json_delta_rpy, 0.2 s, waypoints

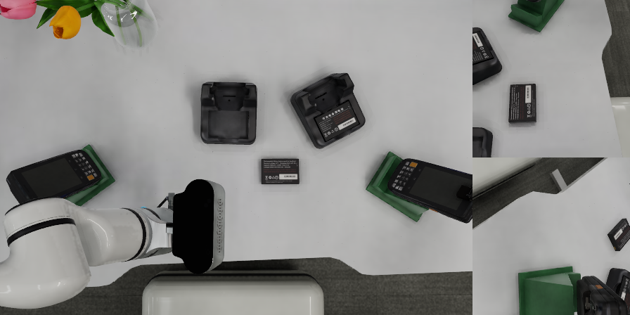R 295 -356 167, 33 49 -81, 47 65 59, 32. L 269 29 155, -1 -42 -91, -100 3 -1, 60. Camera 296 -4 878, 10 -1 -99, -3 -100 0

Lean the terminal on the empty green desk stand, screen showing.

{"right": {"position": {"x": 0.2, "y": 0.3, "z": -1.1}, "rotation": {"roll": -0.3, "pitch": -0.2, "yaw": 0.4}, "grip": 0.00}, "left": {"position": {"x": 0.0, "y": 0.0, "z": -0.1}, "rotation": {"roll": 0.1, "pitch": 0.0, "yaw": 0.0}, "grip": 1.00}}
